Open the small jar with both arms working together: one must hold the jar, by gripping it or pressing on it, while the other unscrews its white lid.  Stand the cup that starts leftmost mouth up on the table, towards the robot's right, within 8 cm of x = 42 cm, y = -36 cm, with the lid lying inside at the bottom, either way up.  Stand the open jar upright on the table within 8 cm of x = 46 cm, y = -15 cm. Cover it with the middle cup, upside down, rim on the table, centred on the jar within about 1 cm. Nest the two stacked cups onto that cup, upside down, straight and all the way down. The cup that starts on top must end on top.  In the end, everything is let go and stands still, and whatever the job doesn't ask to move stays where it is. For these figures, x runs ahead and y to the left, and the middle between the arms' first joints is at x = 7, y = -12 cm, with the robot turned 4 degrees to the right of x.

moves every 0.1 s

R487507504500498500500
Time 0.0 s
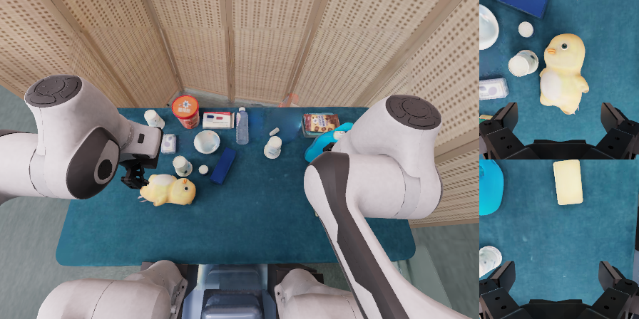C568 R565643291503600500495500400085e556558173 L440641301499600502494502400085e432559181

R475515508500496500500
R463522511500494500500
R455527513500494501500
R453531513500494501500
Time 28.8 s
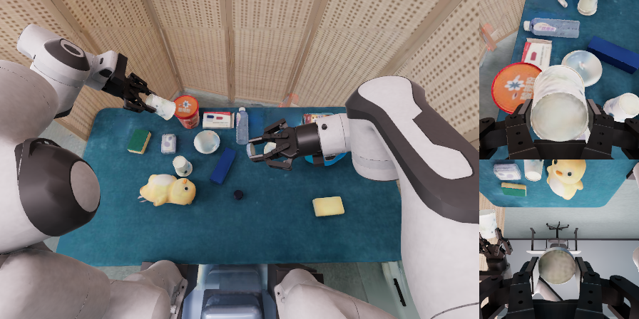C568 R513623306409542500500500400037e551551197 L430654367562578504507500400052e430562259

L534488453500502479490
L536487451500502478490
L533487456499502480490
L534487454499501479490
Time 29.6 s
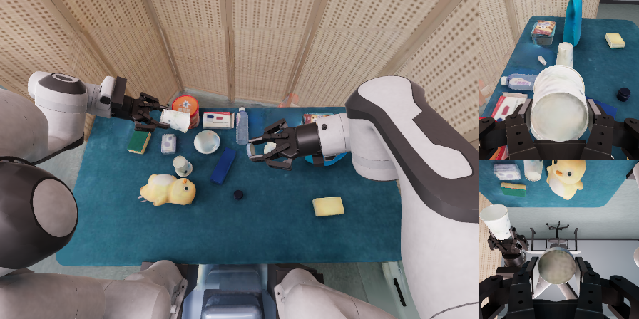C568 R513623306409542500500500400037e551551197 L445651350585552504505499400052e428558251

L531486457500501480490
L533486455500501479490
L535484454501502478490
L531485458500502480490
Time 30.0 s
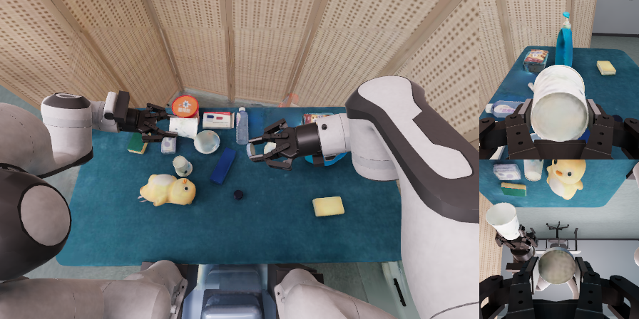C568 R513623306409542500500500400037e551551197 L453649341594534504505499400052e427556249

L532485456500502479490
L534484455500501478490
L530485459501501480490
L532485457501501479490
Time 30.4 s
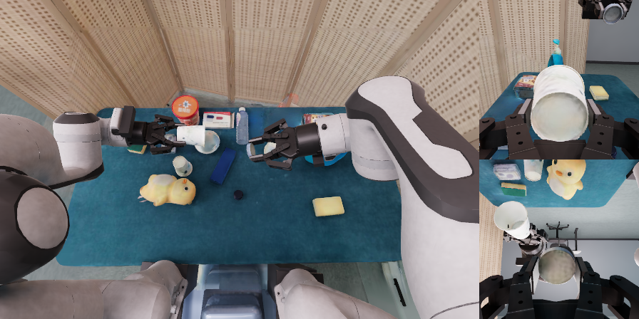C568 R513623306409542500500500400037e551551197 L462648331599514504504499400052e427556248

L533483456501502477490
L529483460500502480490
L530484459500502479490
L530484458500501477490
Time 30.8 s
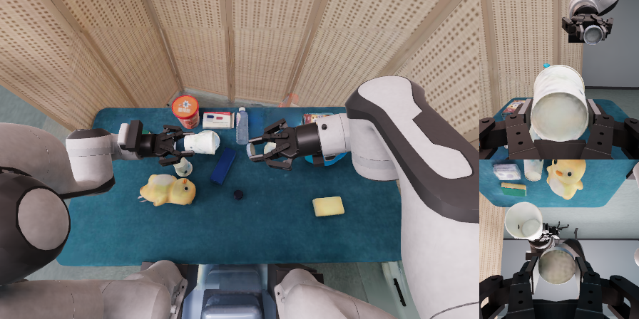C568 R513623306409542500500500400037e551551197 L470645321600495503503500400052e428556249

L526485463500501479490
L528484462500502478490
L527482464500502478490
L526481467500502480490
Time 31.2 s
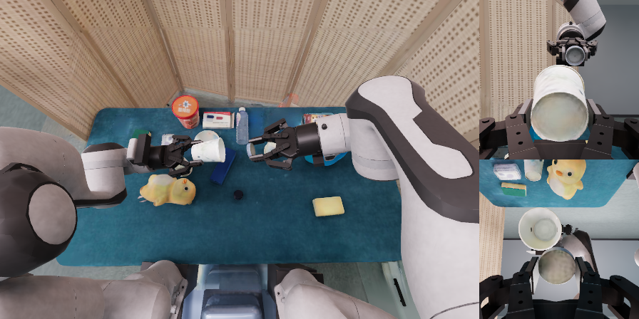C568 R513623306409542500500500400037e551551197 L477641313597476502502501400052e428557251

L525482474499502483490
L523483481499502487490
L521483485499502490490
L519484487499502492490
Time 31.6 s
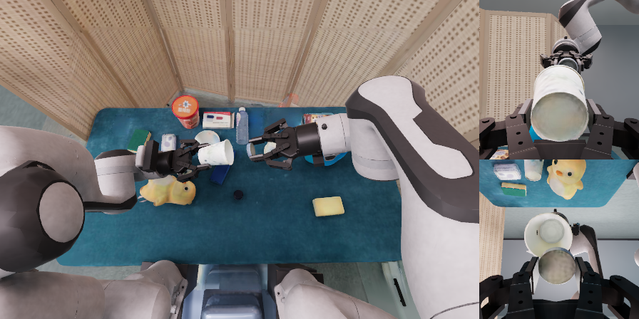C568 R513623306409542500500500400037e551551197 L483639310594466502503500400052e430558253

L517485487499502493490
L515486487500502493490
L514486487500503494490
L513487487500503494490
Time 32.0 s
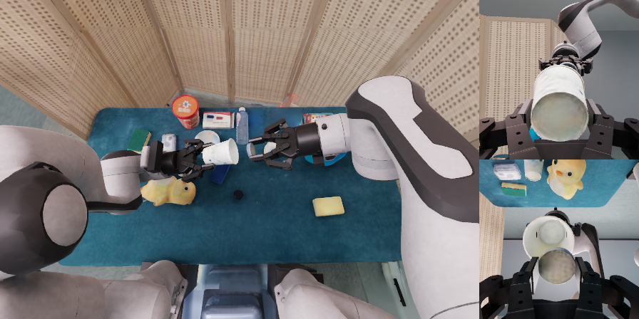C568 R513623306409542500500500400037e551551197 L486637309593463502503501400052e431558253

L513487487499503494490
L511488487499502494490
L509489487499502495490
L507491488499502496490
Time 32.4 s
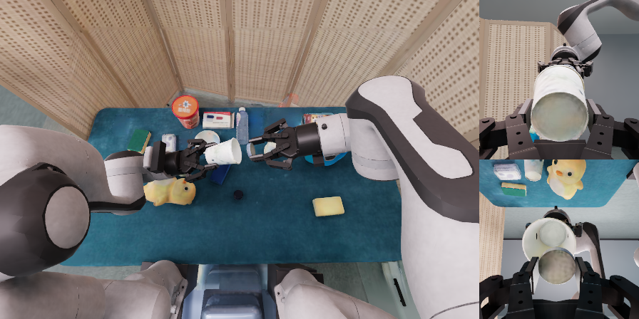C568 R513623306409542500500500400037e551551197 L488636309592461502503501400052e431558253

L505491488499503496490
L505491488499503496490
L505491488499503496490
L504493490499502497490
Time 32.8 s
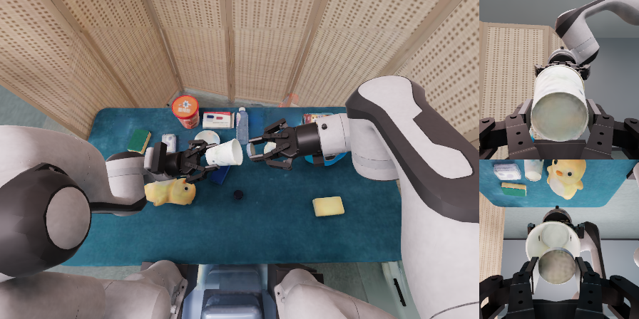C568 R513623306409542500500500400037e551551197 L489635307591459501502500400052e432558253

L502495493
L500497497
L499497499
L498498500
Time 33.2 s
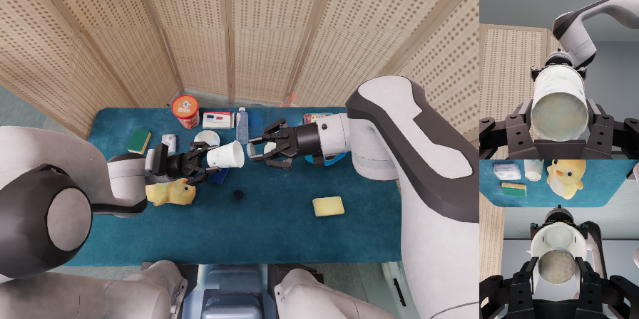C568 R513623306409542500500500400037e551551197 L490634306590457501501500400052e432558253

L498498500
hold
hold
hold
